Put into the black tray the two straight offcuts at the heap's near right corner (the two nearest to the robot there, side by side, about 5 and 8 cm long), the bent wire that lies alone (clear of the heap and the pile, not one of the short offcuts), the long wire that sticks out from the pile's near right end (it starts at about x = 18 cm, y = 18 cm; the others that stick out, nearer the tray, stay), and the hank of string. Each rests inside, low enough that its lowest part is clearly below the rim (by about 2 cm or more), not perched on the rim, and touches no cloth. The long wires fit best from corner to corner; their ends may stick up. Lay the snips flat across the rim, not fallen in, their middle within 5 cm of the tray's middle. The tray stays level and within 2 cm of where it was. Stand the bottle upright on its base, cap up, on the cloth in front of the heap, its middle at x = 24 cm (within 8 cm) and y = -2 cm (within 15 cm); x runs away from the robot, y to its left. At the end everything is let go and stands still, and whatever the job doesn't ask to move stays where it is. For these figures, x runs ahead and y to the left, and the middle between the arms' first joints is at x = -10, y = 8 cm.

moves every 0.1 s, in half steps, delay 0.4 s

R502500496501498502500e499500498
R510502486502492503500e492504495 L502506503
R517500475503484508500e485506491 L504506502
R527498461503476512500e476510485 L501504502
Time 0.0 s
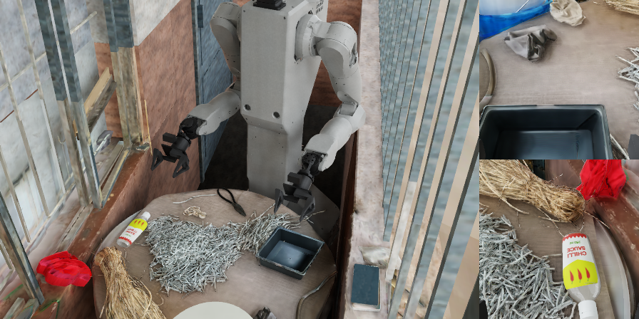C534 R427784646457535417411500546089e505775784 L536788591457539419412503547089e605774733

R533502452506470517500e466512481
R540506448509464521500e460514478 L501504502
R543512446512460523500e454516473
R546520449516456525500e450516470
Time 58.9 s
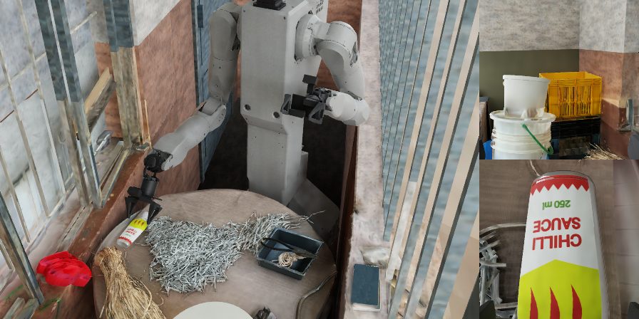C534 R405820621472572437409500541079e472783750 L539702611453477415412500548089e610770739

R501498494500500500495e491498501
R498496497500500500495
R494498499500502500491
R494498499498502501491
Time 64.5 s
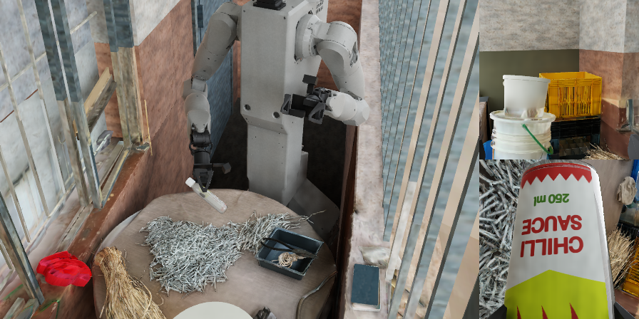C534 R466796630508558419518419444057e453772782 L539702611453477415412500548089e610770739

R483496537515486550500e503496512
R477490534514490548500e502496511
R475484531512492547500e502496511
R475478528511494543500e502496511
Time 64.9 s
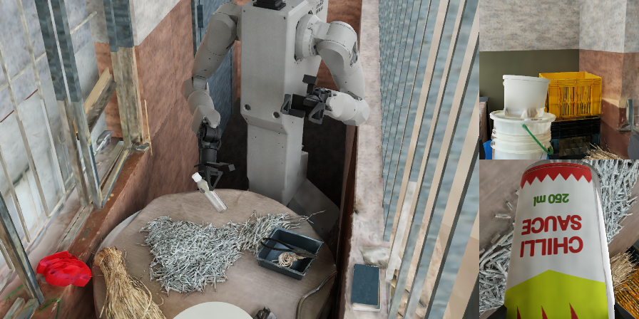C534 R467799638495570428556442440057e454772784 L539702611453477415412500548089e610770739

R476478525509498537500e503498508
R475476521507500533500e503498508
R479476519505500530500e502498506
R484478515502500522500e500498507
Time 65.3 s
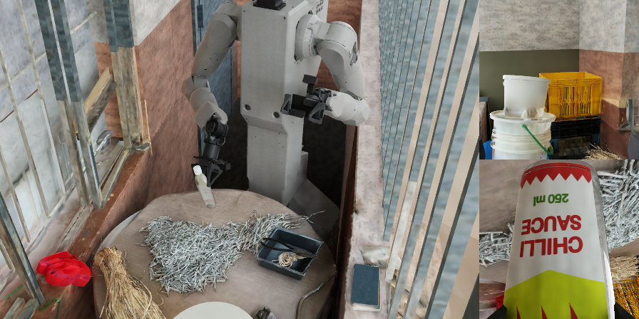C534 R462796645474571435575472440057e454771786 L539702611453477415412500548089e610770739

R489484512503500515500e500498504
R493492507504500509500e501500502
R497496502e500500500
hold
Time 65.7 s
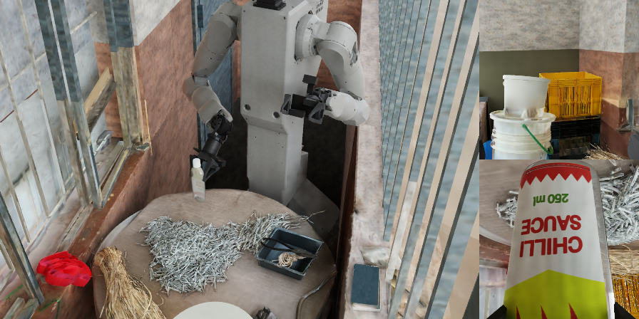C534 R457792649459566438580493440057e455771787 L539702611453477415412500548089e610770739

hold
hold
hold
hold
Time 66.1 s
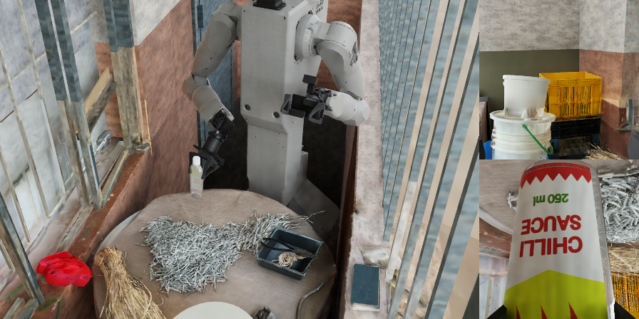C534 R456790651455565439580499440057e455771788 L539702611453477415412500548089e610770739

hold
R500522500
R500544500
R500562500e453486494
R499568503e441482490
R487546499
R477524494
R497520495e465490487
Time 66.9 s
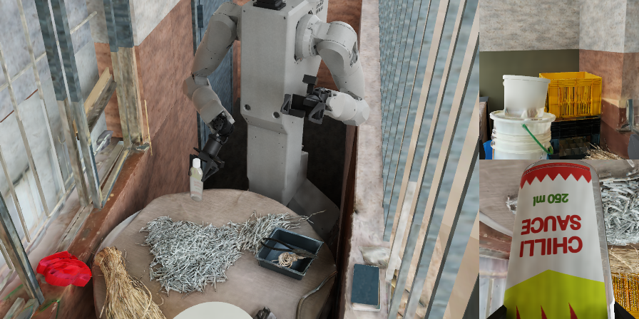C534 R457795651455565439580499440057e454770788 L539702611453477415412500548089e610770739

R503524498e458488482
R489512498
R484506498
R496506500
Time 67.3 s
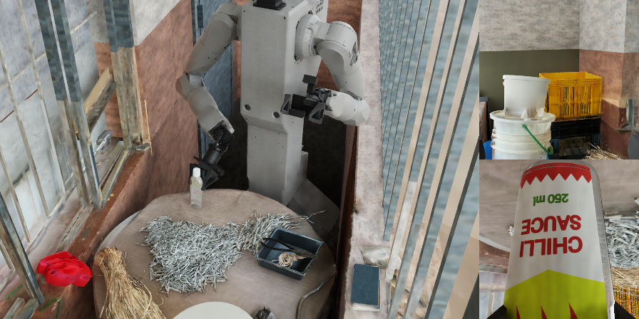C534 R457804651455565439580499440057e447768787 L539702611453477415412500548089e610770739

R498504501
R498504501
R499504503
R498504501
